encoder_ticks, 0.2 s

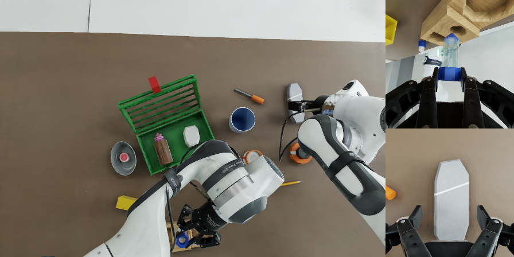R joints 9 19 -9 -118 25 156 -23, 674 -387 50, 34 14 -93, 8 -99 -12, 80. L joints -42 40 -21 -76 -1 58 -23, 248 7 124, -60 60 -53, -67 -74 -7, 37. Camera 449 0 875, 16 -2 -99, 2 -100 2
2148,2265,1942,701,2333,3829,1791,80,1566,2498,1808,1181,2036,2713,1791,37

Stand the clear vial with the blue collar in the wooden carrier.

2148,2265,1942,701,2333,3829,1791,80,1578,2503,1797,1180,2009,2701,1813,0
